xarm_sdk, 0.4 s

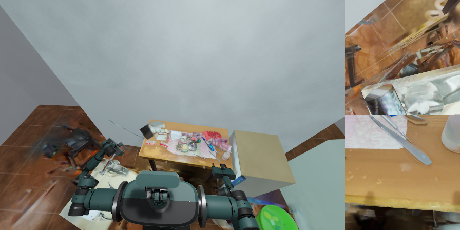R 320 -420 65, 78 0 -63, -3 -100 -3, 86. L 404 429 84, 29 3 -96, -62 -75 -21, 86. Camera -73 -63 1177, 63 4 -78, 6 -100 0
right.set_servo_cartesian([319.6, -419.7, 64.6, -176.9, -51.0, -4.0])
right.set_gripper_position(850)
left.set_servo_cartesian([404.3, 429.0, 84.3, -167.4, -11.2, -42.2])
left.set_gripper_position(850)

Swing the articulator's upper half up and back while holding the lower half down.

right.set_servo_cartesian([319.7, -421.0, 65.0, -176.9, -51.0, -4.0])
left.set_servo_cartesian([413.1, 410.8, 79.1, -167.0, -15.5, -42.6])
